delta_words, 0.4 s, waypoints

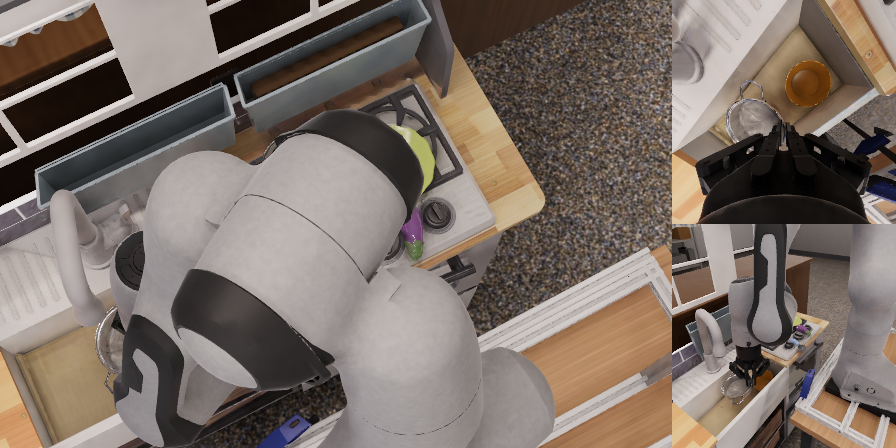R -211 1438 270, -8 99 -8, 95 5 -30, 7. Camera 1433, 0 96 29, 100 0 0

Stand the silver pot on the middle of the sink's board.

R left 1 down 2 away 3 cw 1 close 7
